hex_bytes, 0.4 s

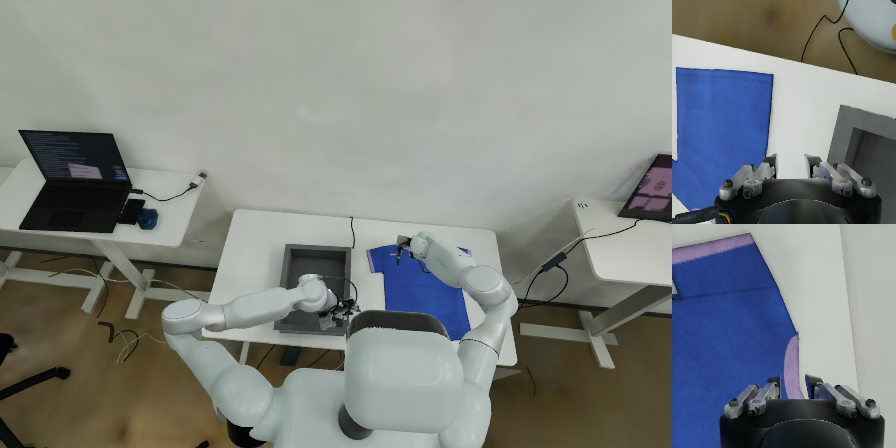R 350 1378 807, 5 87 48, 25 -48 84, 29. L 101 1308 499, 51 85 15, -84 53 -12, 30. Camera 1452, 2 83 56, 100 -2 0

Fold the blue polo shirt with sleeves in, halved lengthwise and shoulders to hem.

9317237DD82F847A3FABF6A89085A997C74E71CA9F
